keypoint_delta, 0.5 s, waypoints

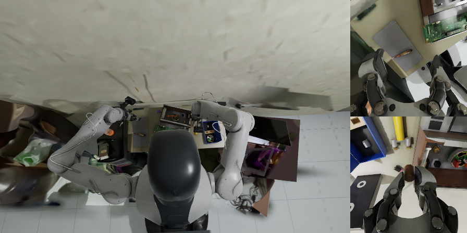R 140 1195 362, 0 100 0, -100 0 7, 18. L -299 1074 349, 35 91 22, 85 -21 -48, 77. Camera 1280, -1 95 31, 100 2 0

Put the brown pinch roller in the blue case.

R583512480480499505516499495 L500500500504499498496501502
